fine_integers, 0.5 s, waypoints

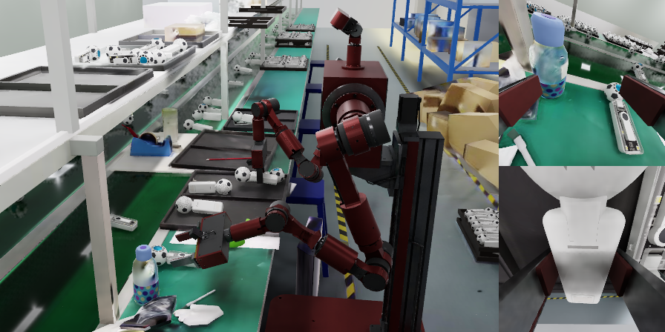R 329 -343 56, -5 -1 -100, 1 -100 0, 44. L 461 421 130, 93 0 -37, 11 -96 27, 92. Camera 73 1705 861, 14 -93 -34, -99 -15 0
32949,-34312,5562,31354,167,-811,4413,46080,42108,13012,24424,3671,16655,9182

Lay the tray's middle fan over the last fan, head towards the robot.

32998,-34339,2925,31371,178,-809,258,46260,42003,13136,24392,3672,16686,9182
